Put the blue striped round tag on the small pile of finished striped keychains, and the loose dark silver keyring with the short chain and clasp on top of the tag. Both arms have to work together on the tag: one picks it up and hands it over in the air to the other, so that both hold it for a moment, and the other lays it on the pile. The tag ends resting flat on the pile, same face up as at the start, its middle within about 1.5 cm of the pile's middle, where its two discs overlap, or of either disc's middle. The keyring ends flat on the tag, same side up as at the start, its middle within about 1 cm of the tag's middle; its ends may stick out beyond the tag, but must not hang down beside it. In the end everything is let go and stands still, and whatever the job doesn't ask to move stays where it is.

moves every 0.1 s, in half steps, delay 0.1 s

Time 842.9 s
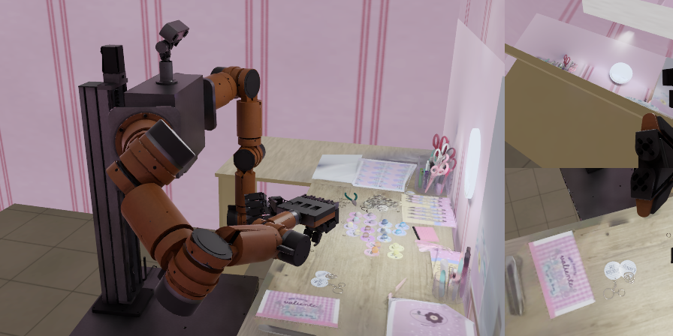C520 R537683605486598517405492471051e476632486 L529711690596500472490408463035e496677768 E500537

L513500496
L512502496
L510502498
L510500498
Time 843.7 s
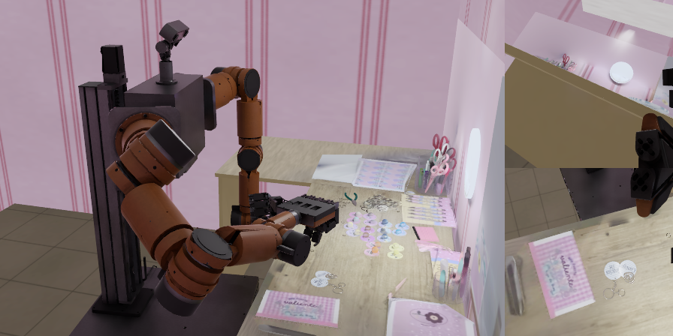C520 R537683605486598517405492471051e476632486 L533710688596500472490408463035e499677767 E500537

L506502499
L504500497
L506500499e519500503
L506502499e521500505
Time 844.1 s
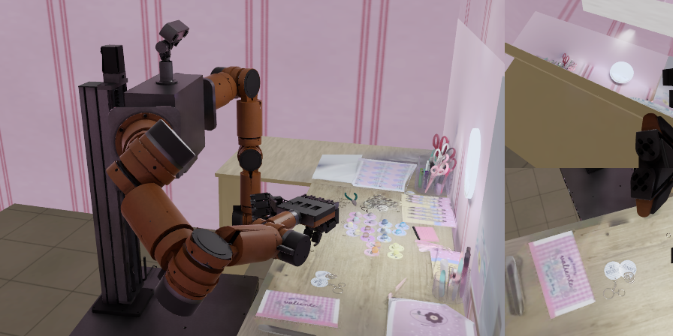C520 R537683605486598517405492471051e476632486 L534710688596500472490408463036e500677767 E500537

L506502499
L504498499
L502496500
L502496498e538494508
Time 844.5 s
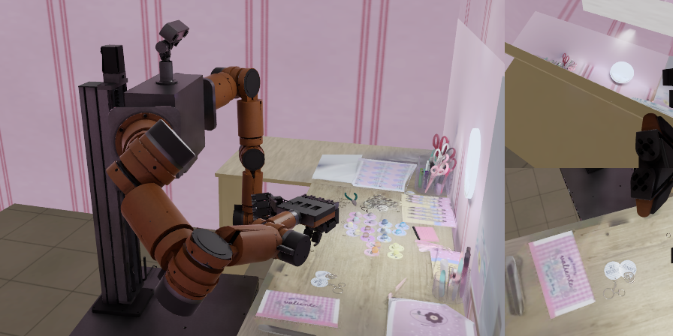C520 R537683605486598517405492471051e476632486 L535710688596500472490407463035e503676767 E500537

L502496498e536494508
L506498501500500500495
L500500500500500498495
L500500500500500500493
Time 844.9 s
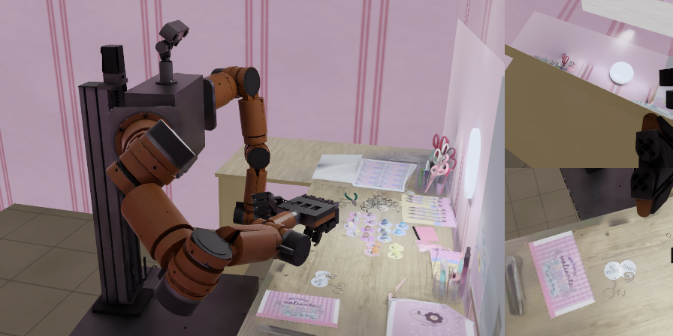C520 R537683605486598517405492471051e476632486 L536709688596500472489408463030e508675768 E500537

L500500500500500500495e511500506
L502500500500500500493
L504502499500500500495
L500500498500500500494
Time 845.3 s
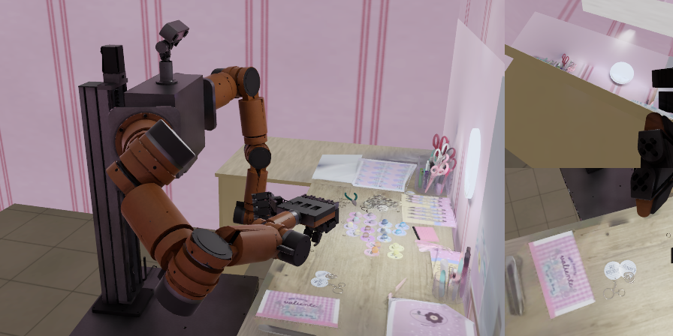C520 R537683605486598517405492471051e476632486 L536709688596500472489408463018e509675768 E500537

L500500500500500500493
L502500500500502500495
L502502500500500500495
L500502500500500500496
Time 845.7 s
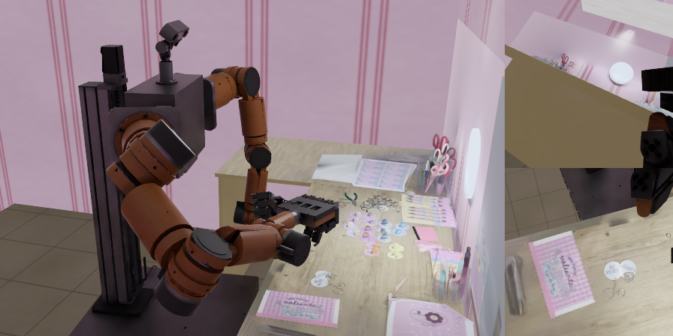C520 R537683605486598517405492471051e476632486 L536709688596500472489408463002e509675768 E500537

hold
hold
hold
L500500500500500500507
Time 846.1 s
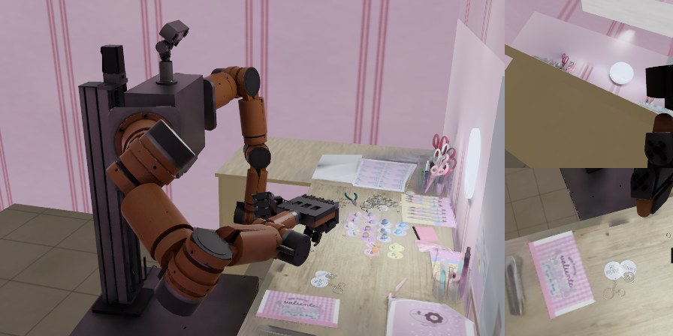C520 R537683605486598517405492471051e476632486 L536709688596500472489408463000e508675768 E500537

hold
hold
hold
hold
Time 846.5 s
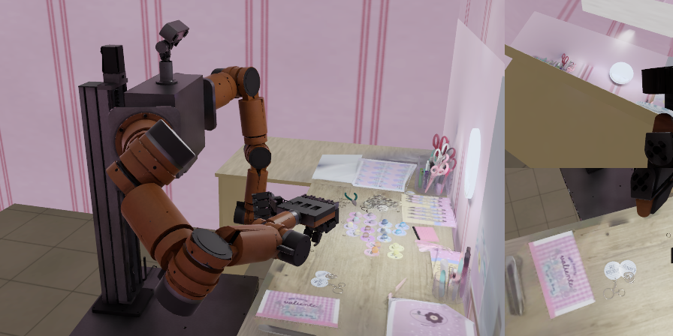C520 R537683605486598517405492471051e477632486 L536709688596500472489408463000e510674768 E500537

hold
R499494508502498500500 L498488500
R499488516504494499500 L496474501
R498488514504496497500 L498470500500504502500
R500490510503498495500 L498472500500506502500
R498492511504496499500 L498472500500508500500
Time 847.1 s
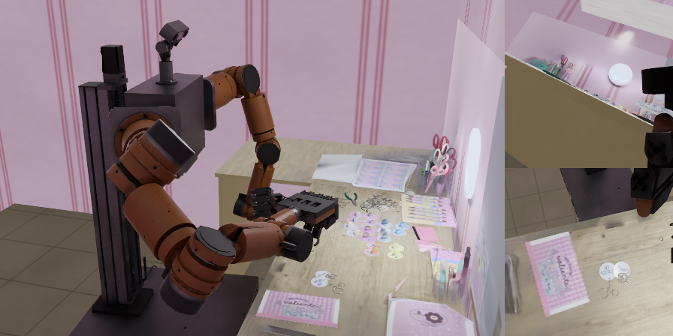C520 R537681608487597519405494469051e479631487 L535704688596500471489408464000e520669768 E500537

R500494510 L500474500500508500500
R502492510502498498500 L500474500502506502500
R497494507 L500482500
R499496506502498500506 L500482500500504500500
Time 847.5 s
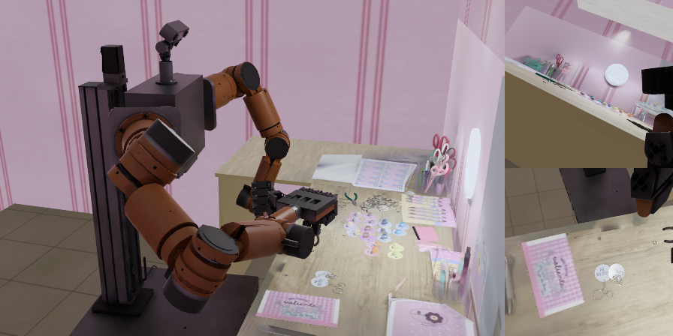C520 R537679610487597521406495467051e480631488 L535698688594501466488408463000e528663768 E500537

R499494508502498500506 L498476500500506500500e530482509
R499492508502498498500 L500474500500506502500e537476512
R498492511504496497500 L502474502500506502500
R500492510 L500472502500506500500
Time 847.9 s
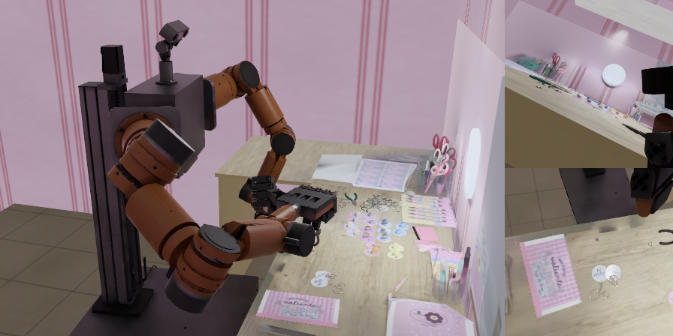C520 R536678612488597523406496465057e481631488 L534693688593502462487408464000e534659769 E500537

R501494508502498498500 L498472500500506500500
R498492511 L498472500502508502500
R499496506 L500482500
R499494508502498500500 L501484496500504500500
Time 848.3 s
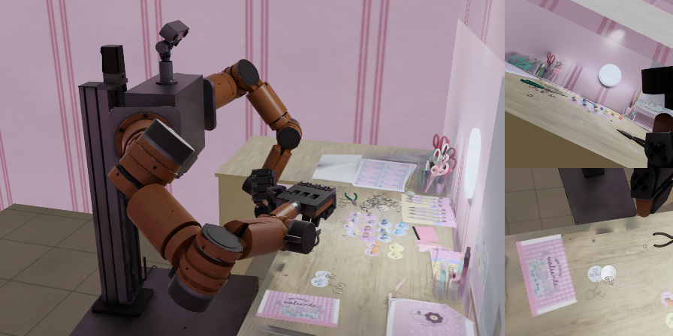C520 R536676613489596524407498464057e482630489 L534688688591503458486408464000e540653768 E500537

R498492511504496499500 L498478490500506500500
R498492511 L498474490500506500500
R500492510502498498500 L500474490500506502500e521476505
R498490512504496497500 L500476490500506502500e521476505
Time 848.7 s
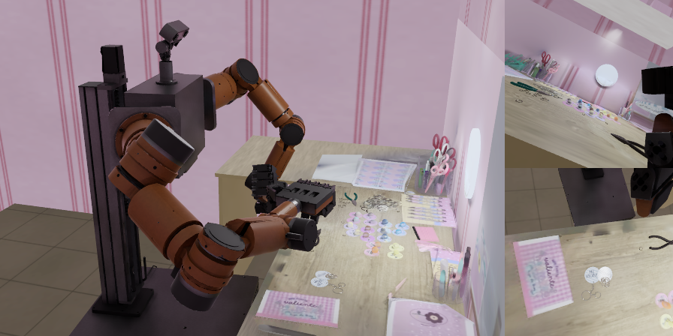C520 R536674615489596525408499462057e483630490 L533683686589504454485408464000e543649767 E500537

R500490512504496497500 L500474490500506500500
R500492510 L498478490502506500500
R498492511502498500506 L501484484502506500500
R498492512504496499506 L500486478
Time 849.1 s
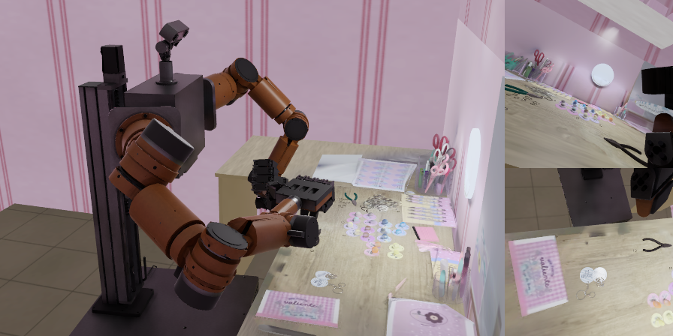C520 R536672618489596527408501460059e484630491 L533678684586505450484408464000e546644767 E500537

R500492512504496497500 L500486476500504500500
R500490510504496497500 L500488476500506502500
R498490512 L500486476
R500492512502498498500e503510506 L500486476500504500500
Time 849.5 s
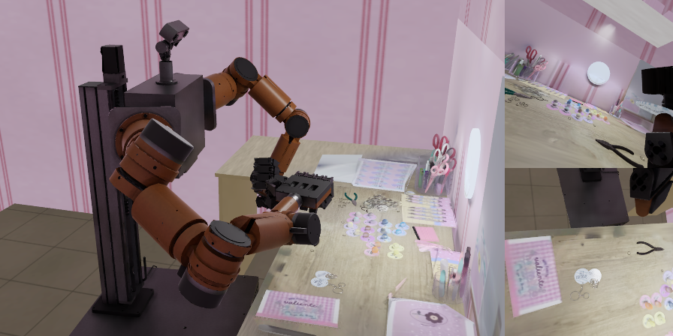C520 R535670620490595529410503457063e486630492 L533676679585505447483408464000e547640765 E500537

R497492509 L499490482
R499492508504498499500 L501492482500502500500
R498492512504496499500 L500492476500504502500
R498492512502496498500 L500492474
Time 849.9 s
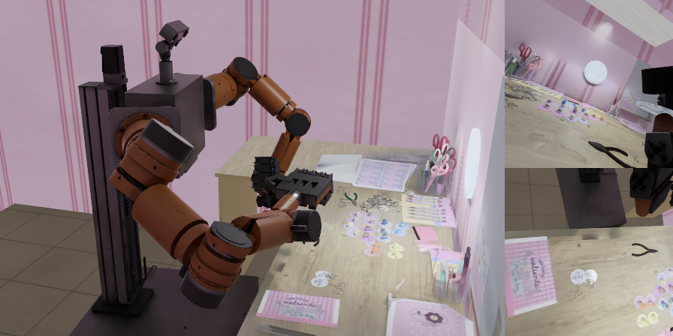C520 R535668623490594531410505456063e487631493 L533673674583506445483408464000e547638763 E500537

R500490512504496497500 L500492474500504500500
R500490512 L500490474
R498492512502498498500 L500490474500504500500
R497492509 L499494480
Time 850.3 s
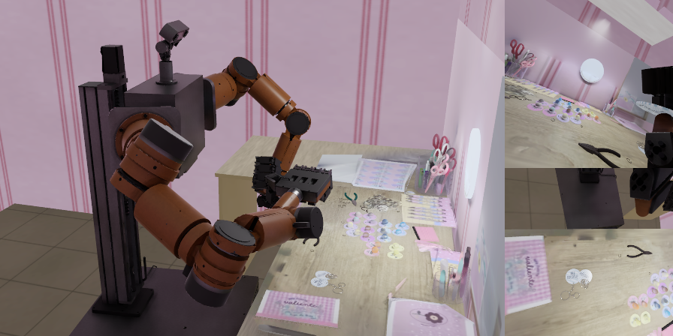C520 R535666625491594533412507454063e489630494 L533672669582507442483408464000e547637760 E500537

R499494508502498500510 L501494480
R500492510504496499510 L500492476500504500500
R500492510 L500490474
R500492510502498498500e501512506 L500490474500504500500
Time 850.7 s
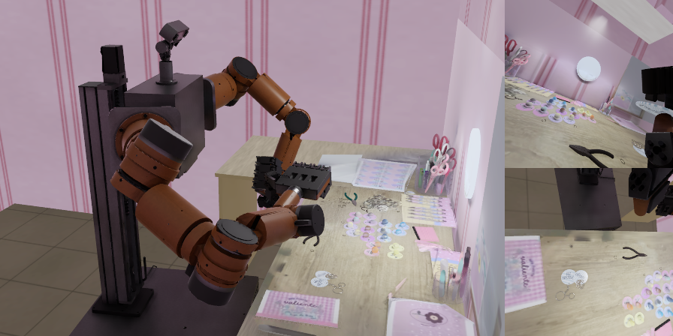C520 R535664627490593535413509452073e490631496 L533670664580507441482408465000e546636758 E500537

R498490512504496497500e501514506 L500492474
R498490512 L502492473500504500500
R499494508502498498500 L499494482
R499494506 L499492482
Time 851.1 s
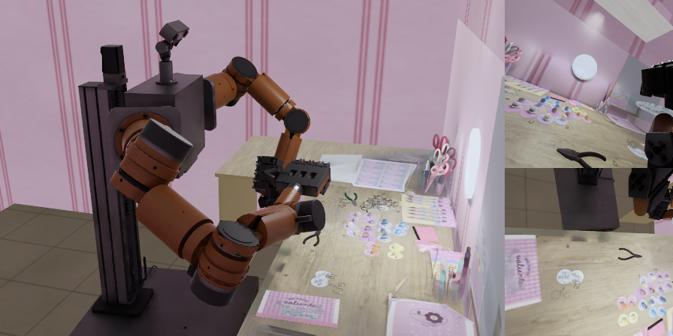C520 R534662629491593536414511451072e490632497 L533669658578508438481408465000e546634755 E500537

R499496506502498500500 L500492476500502502500
R499494508 L500492474500504502500
R499496508502498500500 L500492478
R499494506 L501492480500504500500
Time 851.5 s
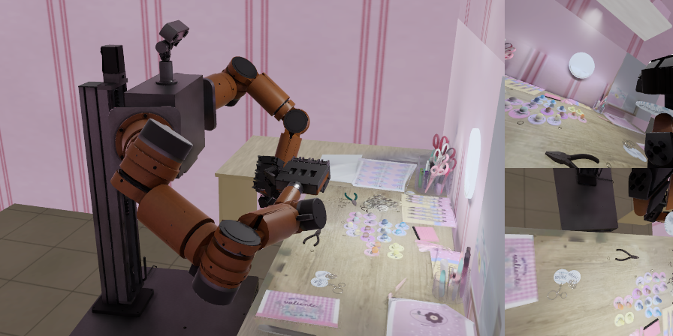C520 R534661631491592537414512450072e491632498 L533667653577508437481408465000e545634753 E500537

R499496506502498498500 L499494482
R499496506 L499494484
R499498504 L499496484
R501498504 L500498490500502500500
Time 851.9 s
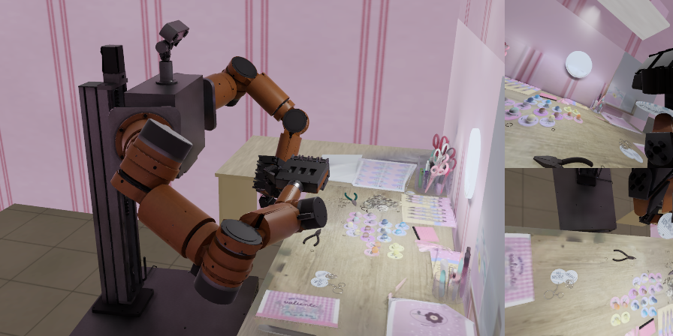C520 R534660632492592538415513449072e492632499 L533666649576509435481408465000e544633752 E500537

R501498504502498500500 L501498492
R499498504e496512503 L500496490
R498498502e494514503 L498496488500502500500
R500496502 L498496490
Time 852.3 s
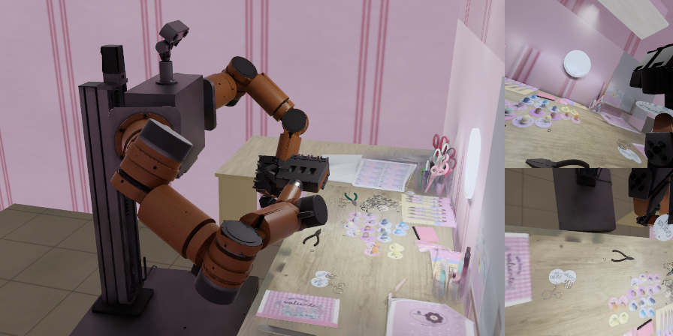C520 R534659633491592539416514448072e492633499 L533665647575509435481408465000e543633751 E500537

R501498504 L501498492
R499500504502498500500 L501498492
R498500502 L499498494500502500500
R500500502 L499498494
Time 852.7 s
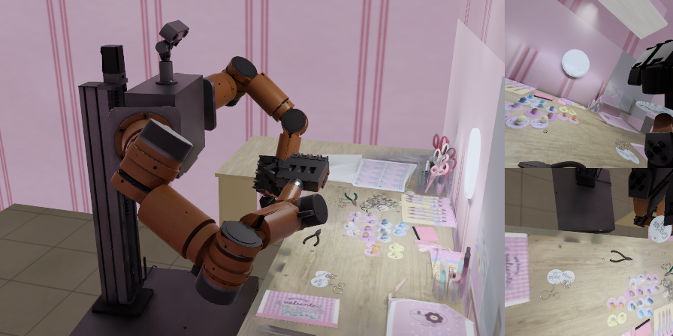C520 R534659634491591540416515448072e492634500 L533664646575509434480408466000e543633750 E500537

L501498494
R500498502 L501498496
L499500496
L499500494
